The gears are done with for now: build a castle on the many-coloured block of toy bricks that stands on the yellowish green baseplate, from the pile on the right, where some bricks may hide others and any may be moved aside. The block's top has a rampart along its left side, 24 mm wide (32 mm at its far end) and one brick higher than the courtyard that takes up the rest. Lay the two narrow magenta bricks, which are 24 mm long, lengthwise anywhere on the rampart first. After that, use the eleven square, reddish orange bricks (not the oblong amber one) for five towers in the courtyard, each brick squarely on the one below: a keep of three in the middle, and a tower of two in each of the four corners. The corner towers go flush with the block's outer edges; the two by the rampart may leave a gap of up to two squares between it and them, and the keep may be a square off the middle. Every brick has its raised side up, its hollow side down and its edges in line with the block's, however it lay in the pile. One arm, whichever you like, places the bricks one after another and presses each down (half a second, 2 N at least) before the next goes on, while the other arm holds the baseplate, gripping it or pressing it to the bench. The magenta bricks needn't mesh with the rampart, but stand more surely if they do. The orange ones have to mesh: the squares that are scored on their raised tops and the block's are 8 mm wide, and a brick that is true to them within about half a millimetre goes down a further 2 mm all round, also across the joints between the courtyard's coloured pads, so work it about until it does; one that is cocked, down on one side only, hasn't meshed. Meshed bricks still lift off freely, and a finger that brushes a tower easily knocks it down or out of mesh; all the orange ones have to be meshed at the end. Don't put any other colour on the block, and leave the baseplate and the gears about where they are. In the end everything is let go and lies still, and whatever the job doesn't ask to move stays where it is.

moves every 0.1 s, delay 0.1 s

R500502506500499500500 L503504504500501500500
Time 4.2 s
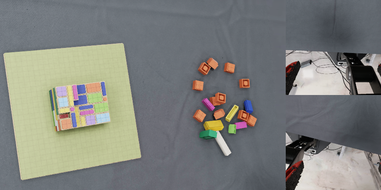C566 R622633217500599484596504527098 L492634216506599486600495508098

R500505512499498500500 L506507508500502500500
R501509527501490500500 L513512518507510500500
R501512538503482500500 L518516525513517500500
R500514545506470502500 L521517522518524498500
R499515548507461504500 L521518519521528495500
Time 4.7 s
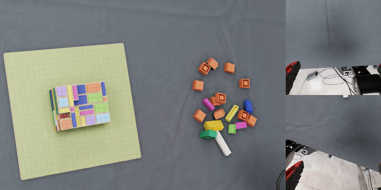C566 R623637229503599488588503548098 L496639225504600500599496491098

R499517548506458506500 L520516513521528491500
R499519548506456507500 L518514511521526488500
R500525550505460507500 L513513513520525486500
R501529552503464507500 L508513515520524486500
R501533546501480504500 L504511520519522484500
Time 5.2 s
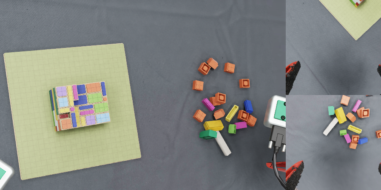C566 R623646255496600500525501597098 L509646236533589533578494438098

R500534540500495502500 L504510522518523482500
R497526525500499501500 L503510525516522481500
R496517514501500500500 L504511526514523480500
R497508504 L511514528511523477500
R498504501 L513518520504520481500
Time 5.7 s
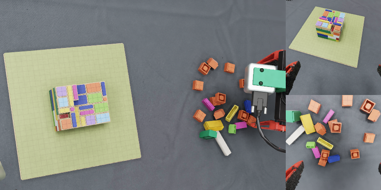C566 R623657270494600501514500599098 L516650246576558530537499407098

R499501500 L516510523503512483500
L527513527503510484500
L533522535502508485500
L533522531501505489500
L529517521500502494500
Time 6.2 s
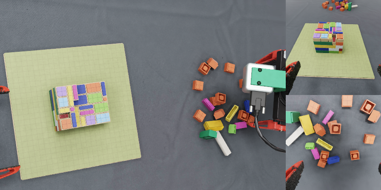C566 R623658270494600501514500599098 L522657256591539515516501401098

L517507507
L505501501
L499501502
L499501502
L499501501
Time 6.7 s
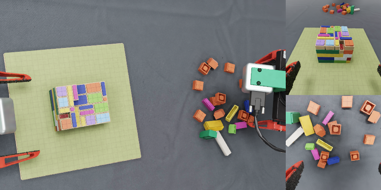C566 R623658270494600501514500599098 L528660259592536514514500401098

hold
R495500499500496500460 L504507500
R489499497500493500460 L509513500
R482498494500479500460 L517518501499499499500
R477498493500465499460 L522520502
R475499492500457499460 L519515503
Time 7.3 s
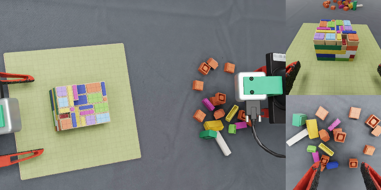C566 R618658269494600500492500600044 L531666260592536515516500401098

R473500491499453500464 L515510503500499500500
R475504490499461499480 L508505503
R476509489499469499500 L505503501501501499500
R484512495500482500500 L502503501
R492514500501495501500 L502504500
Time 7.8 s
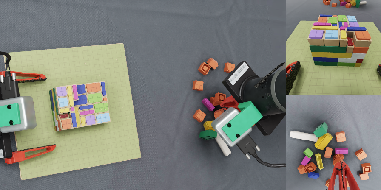C566 R607660265496600496431500572000 L536670261592536515516501401098

R498509501 L502504499
R501504500 L502504499
L501503499
L501504499
L500505499
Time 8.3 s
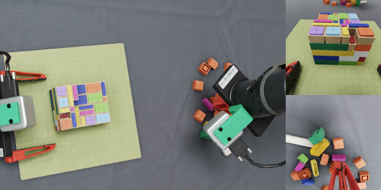C566 R606663265496600497429499570000 L536671261592535515516500401098

L500506499
L499506499
L498507498
L498507498
L498507498
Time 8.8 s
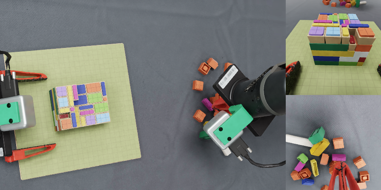C566 R606663265496600497429499570000 L536671261593535515515500401098

L498507498
L498507498
L498507498
L498507498
L498507498
L498507498
L498507498
L498507498
L498507498
L498507498
L498507498
R500510496499500499500 L498507498
R500520493498500499500 L498507498
R499524493 L498507498
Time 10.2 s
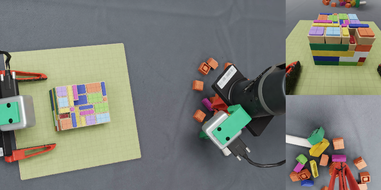C566 R606665265497600497429500570000 L536671261593534514515500401098

R499521496 L498507498
R499513499 L498507498
R499507501501500500500 L498507498
R499504502 L498507498
R500503501 L498507498
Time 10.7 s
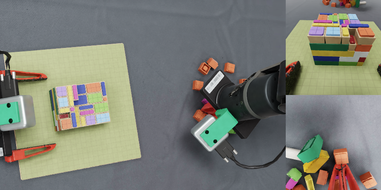C566 R606672264497600496429500570000 L536671261593534514515500401098

R500502501 L498507498
L498507498
R503499504 L498507498
R507497508 L498507498
R510497509 L498507498
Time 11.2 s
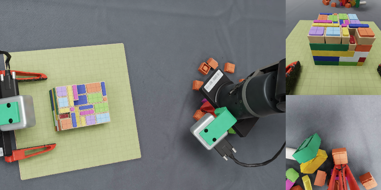C566 R606673265497600496428500570000 L536671261593534514515500401098

R511498510 L498507498
R512499508 L498507498
R511500507 L498507498
R507490507501501499500 L498507498
R503480507502501499500 L498507498
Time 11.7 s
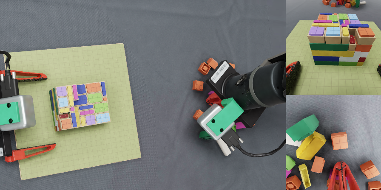C566 R610672269497600497428500570000 L536671261593534514515500401098

R505473508498501504535 L498507498
R509472507492501509535 L498507498
R515486508492502508524 L498507498
R516500507494503505506 L498507498
R510505501496502502500 L498507498
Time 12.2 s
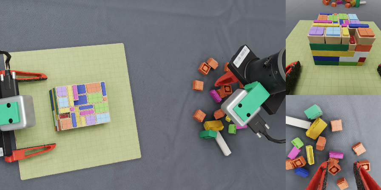C566 R612663272487598488428499569034 L536671261593534514515500401098

R505503499 L498507498
R502500498 L498507498
R502500499 L498507498
R502500499 L498507498
R502500499 L498507498
L498507498
L498507498
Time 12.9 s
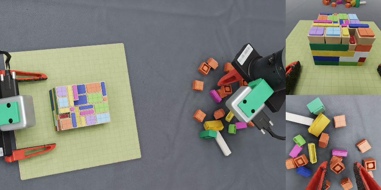C566 R613664272486598486429500570034 L536671261593534514515500401098

L498507498
L498507498
L498507498
L498507498
L498507498
R499508495499504500500 L498507498
R498516490499507500500 L498507498
R497519492499506500500 L498507498
R497517496500504499500 L498507498
R496511500 L498507498
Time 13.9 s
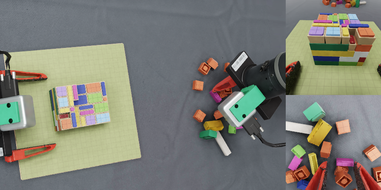C566 R613670270485598485434501575034 L536671261593534514515500401098

R496507501501500501500 L498507498
R496505501 L498507498
R497504501 L498507498
R497504501 L498507498
R497504501 L498507498
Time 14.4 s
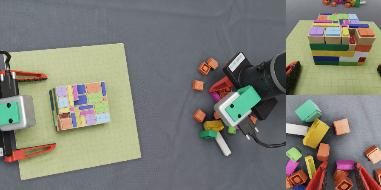C566 R613671270485598486435500576034 L536671261593534514515500401098

R496504501500499500466 L498507498
R497504501500499500466 L498507498
R499504498500499499480 L498507498
R499505498500499499482 L498507498
R499505498500499500482 L498507498
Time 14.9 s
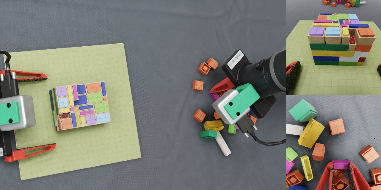C566 R612671271484598487435499576018 L536671261593534514515500401098

R499504498500500500482 L498507498
R500502499 L498507498
R501499500500501499490 L498507498
R501497498 L498507498
R501494497 L498507498
R501495498 L498507498
R501496501 L498507498
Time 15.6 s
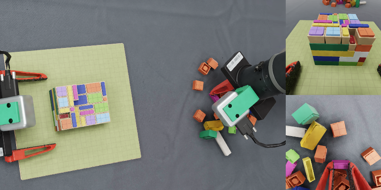C566 R612671270485598487435500576018 L536671261593534514515500401098

R501496502 L498507498
R501496502 L498507498
R501496502 L498507498
R501496502 L498507498
R501497502 L498507498
R500498502 L498507498
R500498501 L498507498
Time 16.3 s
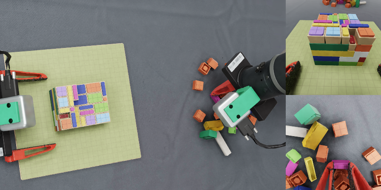C566 R612670270485598487435500576018 L536671261593534514515500401098

L498507498
L498507498
L498507498
L498507498
R499504499499499501490 L498507498
R499507499 L498507498
R498507501 L498507498
R498505502 L498507498
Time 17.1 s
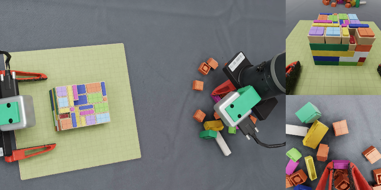C566 R613671270485598487435500576018 L536671261593534514515500401098

R497503501500499500517 L498507498
R497503501501499500517 L498507498
R497503501501499500513 L498507498
R497502500 L498507498
R497501501 L498507498
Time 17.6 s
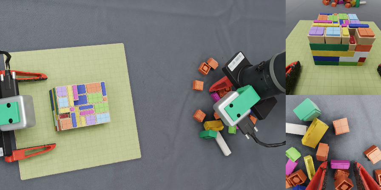C566 R613671270485598487435501576033 L536671261593534514515500401098

R497501500 L498507498
L498507498
R500496502 L498507498
R502490504 L498507498
R503484505 L498507498
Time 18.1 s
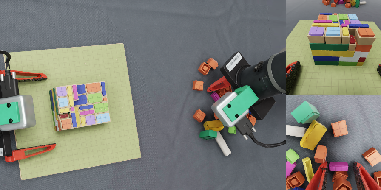C566 R612671270485598487435500576034 L536671261593534514515500401098

R505479506502500500500 L498507498
R506481503501501500500 L498507498
R508484498 L498507498
R507491498 L498507498
R504496499 L498507498
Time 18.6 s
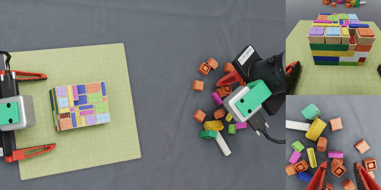C566 R613664272484598488435499576034 L536671261593534514515500401098

R503498499 L498507498
R503498499 L498507498
R503498499 L498507498
R503499499 L498507498
R502499500 L498507498
L498507498
L498507498
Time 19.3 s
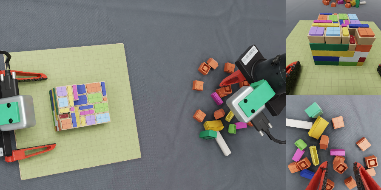C566 R614663271484598487435499576034 L536671261593534514515500401098

L498507498
L498507498
L498507498
L498507498
R499510496498500499500 L498507498
R497520491497501499500 L498507498
R496523492 L498507498
R494521495500499500500 L498507498
R494513500 L498507498
R494508500 L498507498
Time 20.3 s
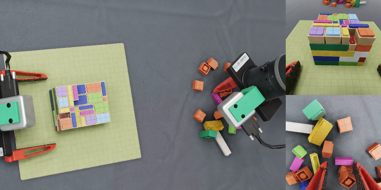C566 R614670269486598486436502577034 L536671261593534514515500401098

R495505502501499501500 L498507498
R496505501 L498507498
R496504501 L498507498
R496503501 L498507498
R496502501501499501466 L498507498
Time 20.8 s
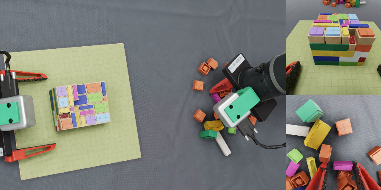C566 R613672269485598486436501577034 L536671261593534514515500401098

R496502501501499501466 L498507498
R497501501501499501479 L498507498
R497501500500499501479 L498507498
R498501500500499501479 L498507498
R499498501501500500490 L498507498
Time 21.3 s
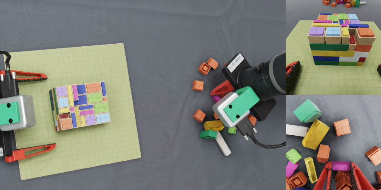C566 R613672270485598486436501576022 L536671261593534514515500401098

R500495501 L498507498
R501494501 L498507498
R502493499499501500490 L498507498
R502494499 L498507498
R502496500 L498507498
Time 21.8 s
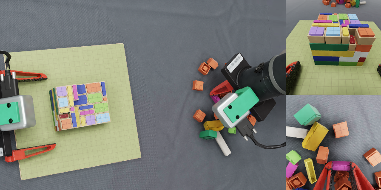C566 R612671269484598487436500576022 L536671261593534514515500401098

R502497500 L498507498
R503497500 L498507498
R503497500 L498507498
R502497499 L498507498
R502498500 L498507498
R503499500 L498507498
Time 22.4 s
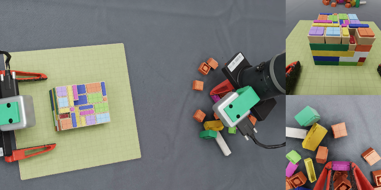C566 R612670270484598487436500577022 L536671261593534514515500401098

R502499500 L498507498
L498507498
L498507498
L498507498
L498507498
R498490503 L498507498
R496480506502500500490 L498507498
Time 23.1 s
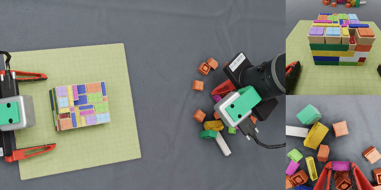C566 R612670269484598486436501577022 L536671261593534514515500401098

R476473505503502500490 L498507498
R458472500501504500490 L498507498
R436474498501507501490 L498507498
R423476497502512500490 L498507498
R418479494502515501490 L498507498
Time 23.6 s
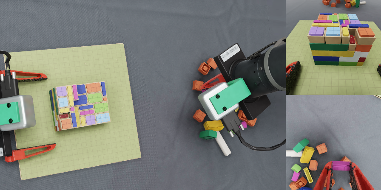C566 R597658270484598490450501587022 L536671261593534514515500401098

R416482492501516502490 L498507498
R417488491501515502490 L498507498
R415492490501513501490 L498507498
R422499489500507501490 L498507498
R429504489499502501490 L498507498
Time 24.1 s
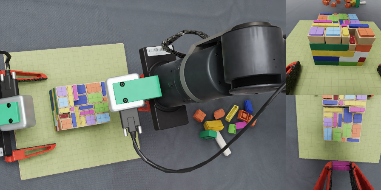C566 R560652266481598496481500598022 L536671261593534514515500401098

R450506492500500500490 L498507498
R465507494 L498507498
R482504496 L498507498
R492502498 L498507498
R497501499 L498507498
